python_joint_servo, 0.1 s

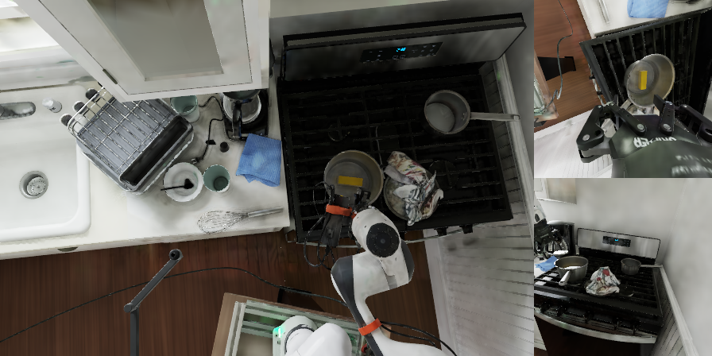R joints -124 55 126 -145 -52 115 121, 446 -58 212, 29 0 -96, 96 0 29, 80. Camera 292 181 1350, 17 3 -98, 19 -98 0
arm.servo_j([-2.167, 0.965, 2.198, -2.534, -0.915, 2.010, 2.114])
arm.gripper.move(0.080)

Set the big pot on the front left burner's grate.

finish()
